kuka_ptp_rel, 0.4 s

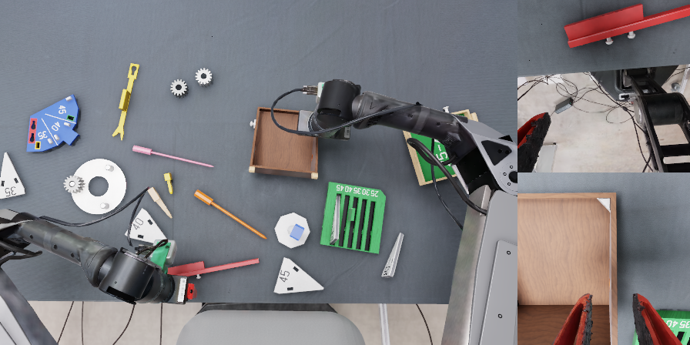R joints 30 156 -84 -12 -86 81, 463 -126 111, 1 0 -100, -13 -99 0, 26. L joints -24 133 -20 6 89 -108, 134 196 157, -25 -6 -97, -8 -99 9, 98. Camera 279 0 995, 11 1 -99, -2 -100 -1

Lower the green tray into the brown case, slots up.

R: PTP_REL {A1 0.05, A2 -0.63, A3 0.90, A4 0.02, A5 0.26, A6 -4.11}
R: GRIP(27.1)
